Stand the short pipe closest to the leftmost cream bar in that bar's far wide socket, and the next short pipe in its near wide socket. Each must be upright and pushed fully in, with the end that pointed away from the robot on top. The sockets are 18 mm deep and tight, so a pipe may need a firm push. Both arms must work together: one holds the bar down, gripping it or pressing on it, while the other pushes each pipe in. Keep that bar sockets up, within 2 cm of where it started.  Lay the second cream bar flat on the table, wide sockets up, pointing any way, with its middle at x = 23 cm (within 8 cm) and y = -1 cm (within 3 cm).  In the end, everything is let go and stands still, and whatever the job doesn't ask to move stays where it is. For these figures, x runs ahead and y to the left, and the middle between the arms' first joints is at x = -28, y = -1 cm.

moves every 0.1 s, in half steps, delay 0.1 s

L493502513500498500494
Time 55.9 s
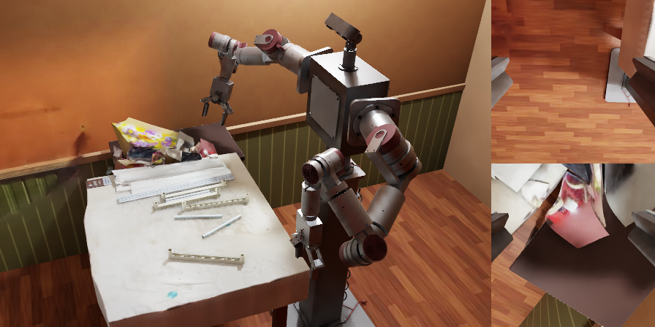C534 R462790756473596494415479549082e482744811 L543788531501600499465501593083e579741505

R503502503 L485504518499496502494
R503502503 L468508542499494504489e477482505
R503502503 L457512561498492506492e462478510
R503502503 L445514578497492508489
R503502503 L438518592497490509493
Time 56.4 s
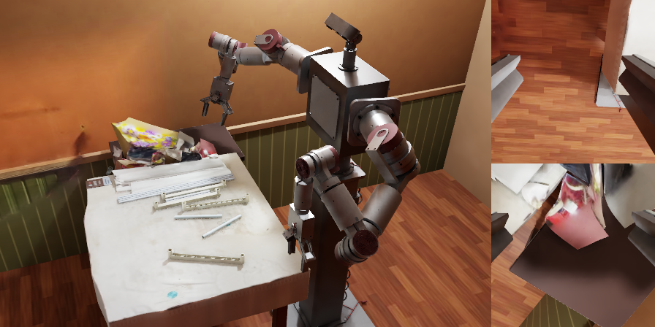C534 R462790756473596493415479549082e482744811 L536791542499600499460500592070e572740508

L433518599497490509489
L432518601497492508493e425490562
L432518601497492508489e430484566
L432518597497490509493
L433518599497490509489
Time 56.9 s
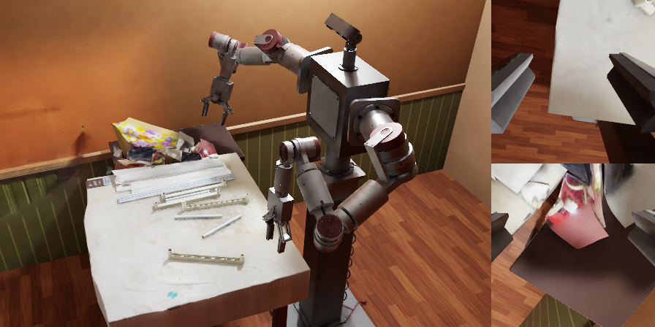C534 R462790756473596493415479549082e482744811 L520797569492600496451499587055e553740525

L433518599497490509493
L432518601497490508489
L433518599497490508493
L432518601497488509489
L432518601497488509493
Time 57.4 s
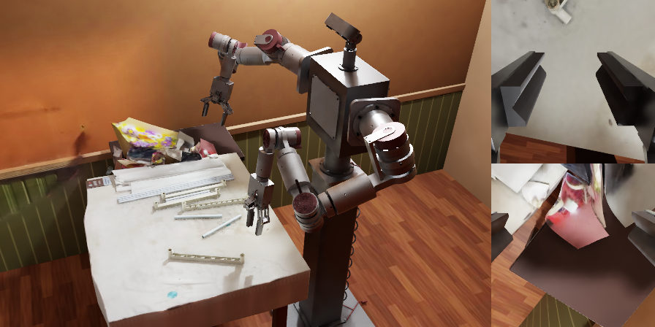C534 R462790756473596494415479549082e482744811 L503803595486599493443498582039e541739549

L436518598497490508493
L436520596497490508500
L441526589497492508500
L445530582498494506500
L456538565
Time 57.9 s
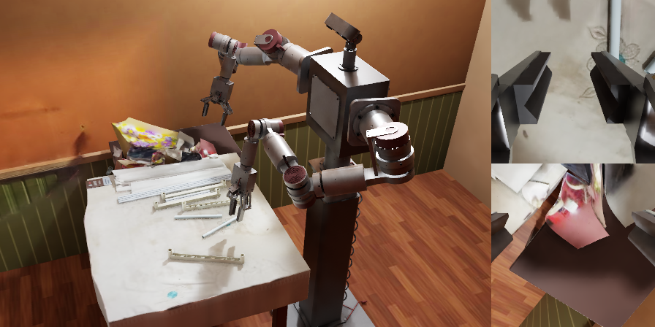C534 R462790756473596494415479549082e482744811 L487811620481598490436496577031e537734575

L463542551
L472542530e512484557
L481536517e502470537
L485522501
L486510491
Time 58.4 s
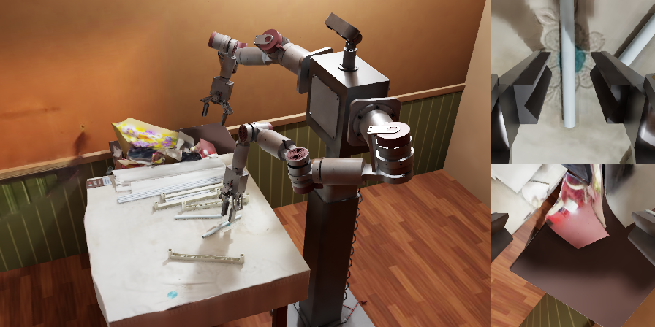C534 R462790756473596494415479549082e482744811 L481821631481598490436495577031e540730592

L491504490
L494500492
L496498492
L496496492
L494496492
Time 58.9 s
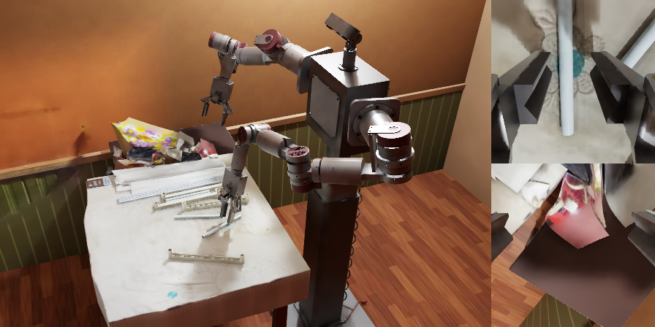C534 R462790756473596494415479549082e482744811 L480823631480598490436495577031e540729593

L494498492
L494498492
L496496492
L496496494
L496498494
L494498492
L494498492
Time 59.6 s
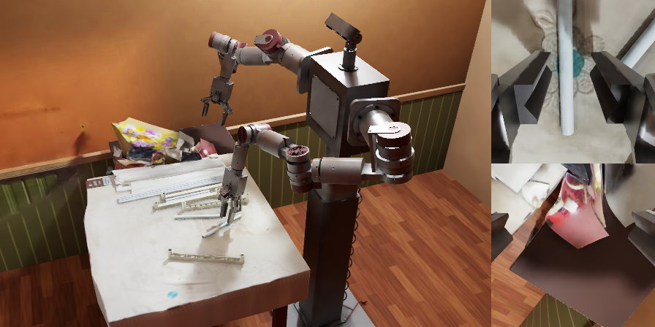C534 R462790756473596494415479549082e482744811 L480823631480598490436495577031e539729593

L494496492
L496496492
L496498492
L494498492
L494498492
L494496492
L496496492
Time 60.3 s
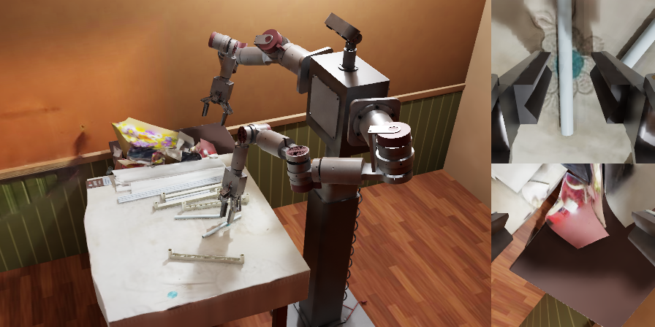C534 R462790756473596494415479549082e482744811 L480823631480598490436495577031e539729593

L496498492
L496498492
L496498492
L494498492
L494496492
L496498492
L496498492
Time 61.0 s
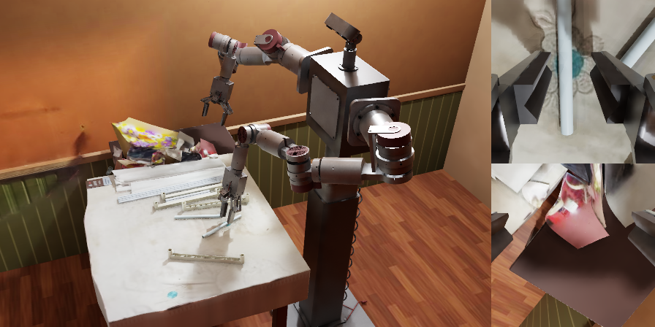C534 R462790756473596494415479549082e482744811 L480823631480598490436495577031e539729593

L496498492
L494496494
L494496494
L494496492
L496498492
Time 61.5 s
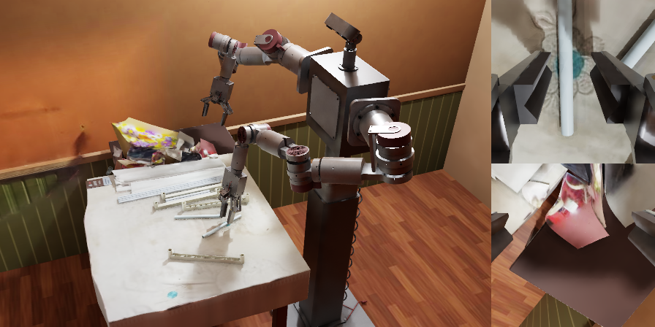C534 R462790756473596494415479549082e482744811 L480823631480598490436495577031e539728593

L496498492
L494498492
L494498492
L496498492
L496496492
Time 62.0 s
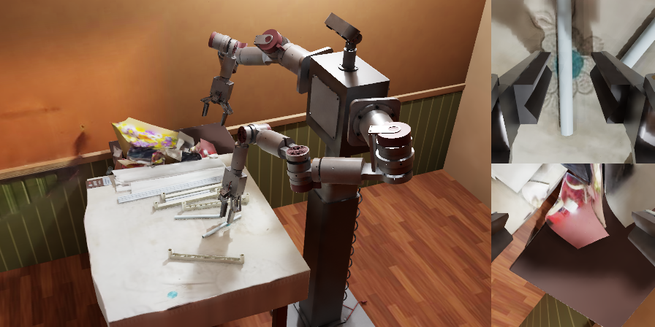C534 R462790756473596494415479549082e482744811 L480823631480598490436495577031e539728593

L496496492
L494498492
L494498492
L496498492
L496498492
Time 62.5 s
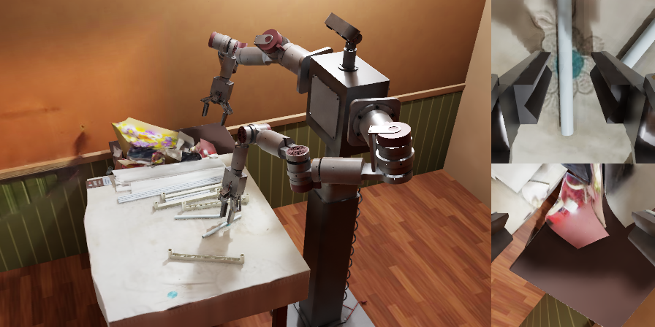C534 R462790756473596494415479549082e482744811 L480823631480598490436495577031e539728593

L496496492
L494496492
L494498492
L496498492
L496498492
L494498494
L494496494
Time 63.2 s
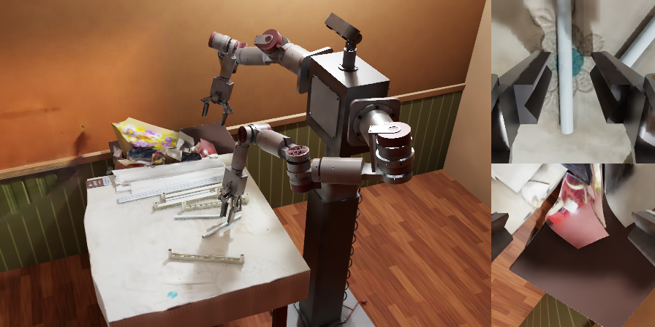C534 R462790756473596494415479549082e482744811 L480823631480598490436495577031e539728593

L496496492
L496498492
L496498492
L494496492
L494496492
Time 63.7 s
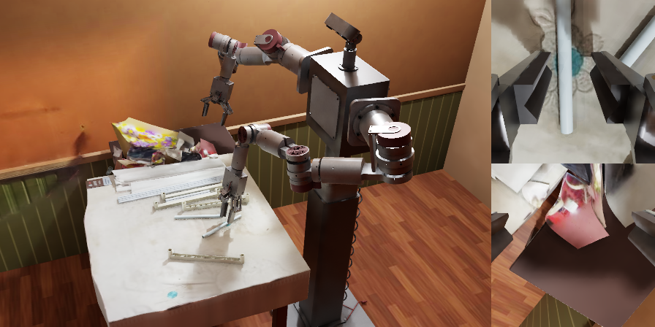C534 R462790756473596494415479549082e482744811 L480823631480598490436495577031e539728593

L496498492
L496498492
L496498492
L494498492
L492500487501496498500
L492500480503496497500
L494504481e492496480
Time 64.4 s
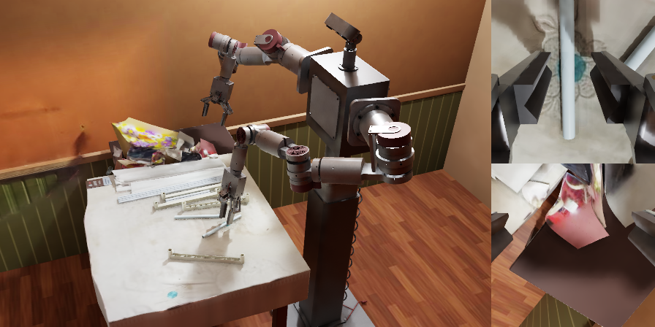C534 R462790756473596494415479549082e482744811 L480823630481598490436496577031e539728593

L492508480503496499500
L490510486
L491512488
L496506492
L496500492
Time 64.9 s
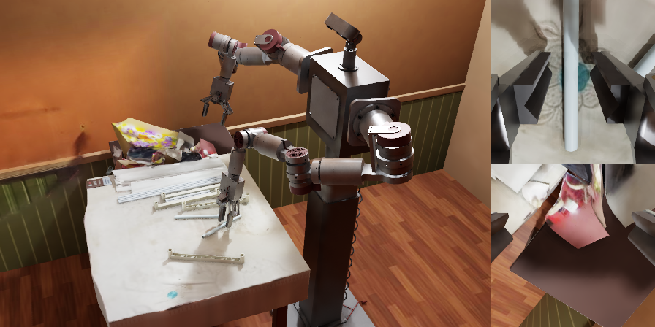C534 R462790756473596494415479549082e482744811 L479825628482598492435494576031e539729591

L494498492
L496498492
L498498493
L496498492
L494498492
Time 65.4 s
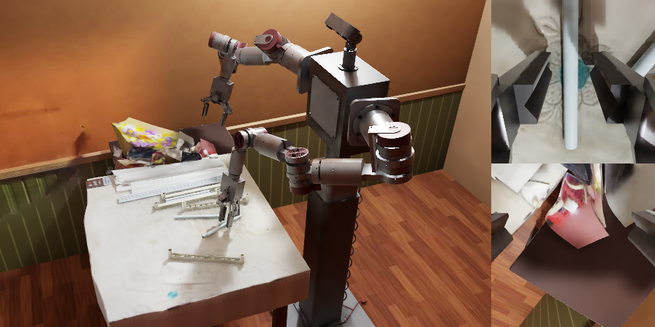C534 R462790756473596494415479549082e482744811 L479826629482598492435494576031e539729591

L496498492
L496498492
L496498492
L496498492
L494498492
L496498492
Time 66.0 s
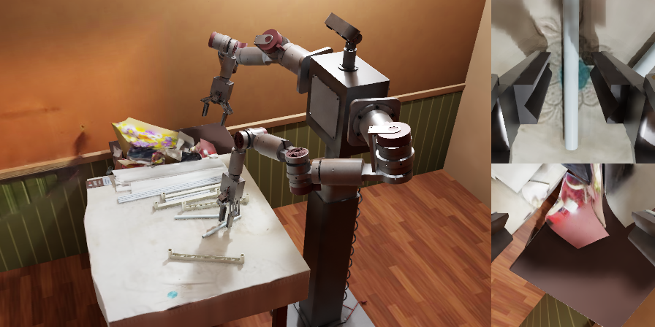C534 R462790756473596494415479549082e482744811 L479826628482598492435494576031e539729591

L496498492
L496498492
L496498494
L494498492
L496496492
L496496492
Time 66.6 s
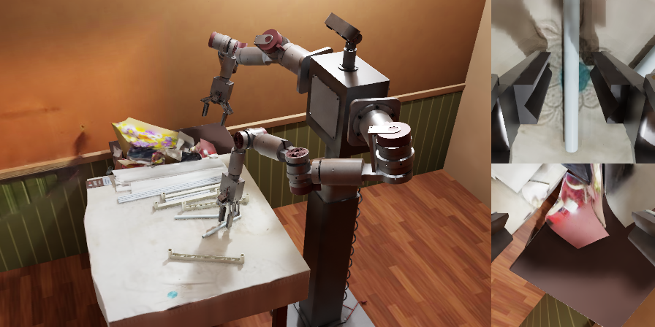C534 R462790756473596494415479549082e482744811 L479826628482598492435494576031e539729591

L496498492
L496498492
L494498492
L494498492
L496498492
L496498492
L494496492
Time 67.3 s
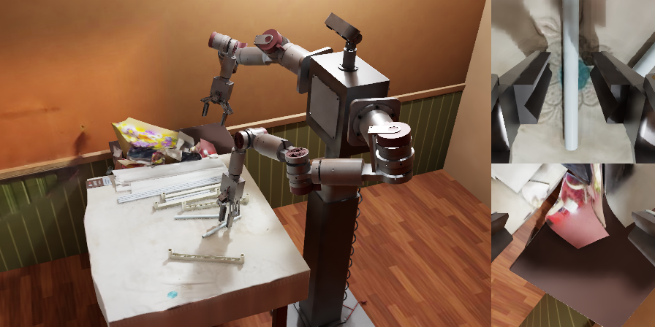C534 R462790756473596494415479549082e482744811 L479826629482598492435494576031e539729591

L496496492
L496498492
L496498492
L494498492
L494498492
L496498492
L496498492
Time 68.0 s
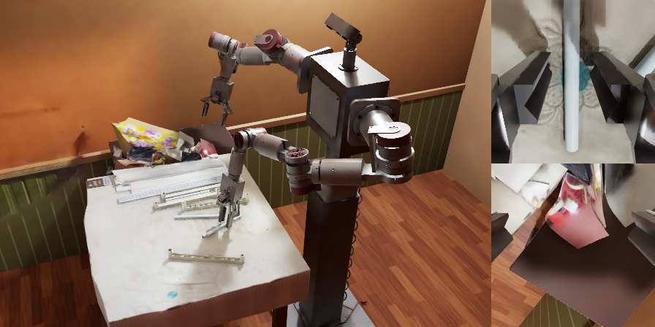C534 R462790756473596494415479549082e482744811 L479826628482598492435494576031e539729591

L494500492497496501500
L494502492e505496517
L496502494
L494500492
L496500492
